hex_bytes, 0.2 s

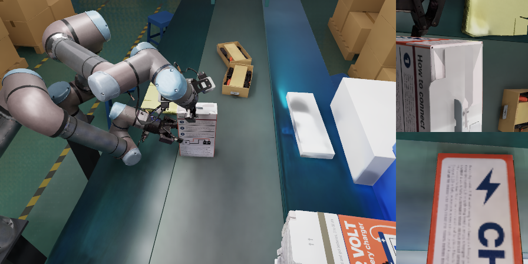R -70 848 823, 90 43 -4, 5 0 100, 69. L -6 627 772, 22 74 63, 4 -66 75, 87. Camera 961, 0 71 70, 100 0 0

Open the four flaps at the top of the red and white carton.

800800800800800800AC27FD7F681380381D80C006
